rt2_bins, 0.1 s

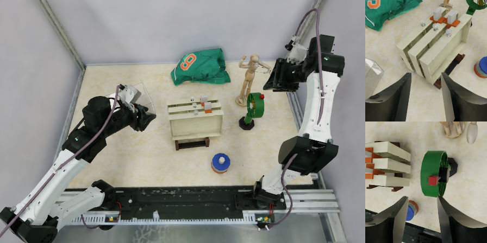R 352 -331 296, 55 34 -76, 6 -93 -37, 40. L 250 112 301, 67 -69 -27, -70 -71 8, 39. Camera -165 -23 952, 50 2 -87, 0 -100 -3

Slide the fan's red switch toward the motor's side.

0 129 127 131 127 126 128 136 128 128 128 128 128 128 134
